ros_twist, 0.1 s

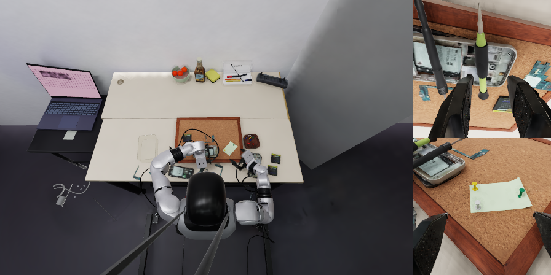R 311 -157 43, 67 64 -38, 70 -72 1, 82. L 316 54 67, 21 7 -97, -24 97 1, 32. Camera -46 -2 1002, 44 1 -90, 1 -100 -1

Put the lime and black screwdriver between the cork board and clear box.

right_twist: {linear: {x: 0.000, y: 0.000, z: 0.000}, angular: {x: 0.00, y: 0.00, z: 0.00}}
right_gripper: {position: 0.082}
left_twist: {linear: {x: 0.004, y: -0.001, z: 0.007}, angular: {x: 0.00, y: 0.00, z: 0.00}}
left_gripper: {position: 0.032}
